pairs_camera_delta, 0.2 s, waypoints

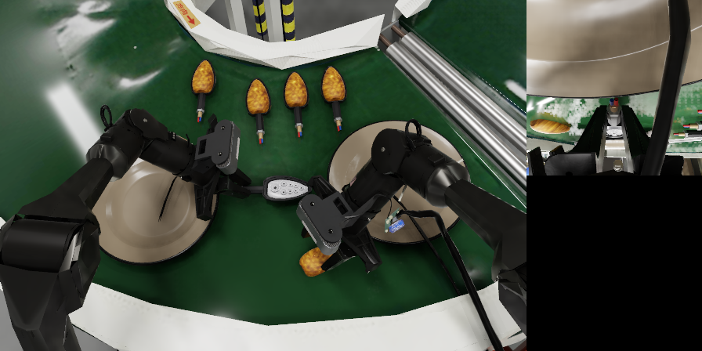R 85 117 845, -42 63 65, 47 76 -44, 53. L -30 22 933, 72 35 61, 5 -89 46, 14. Camera 856, -10 -46 -88

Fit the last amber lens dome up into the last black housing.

R: position x=+1 y=+3 z=+0 rotation rx=-0.9 ry=+0.0 rz=+0.0 grip=+1 | L: position x=+0 y=+0 z=+0 rotation rx=-0.1 ry=+0.0 rz=+0.0 grip=-14
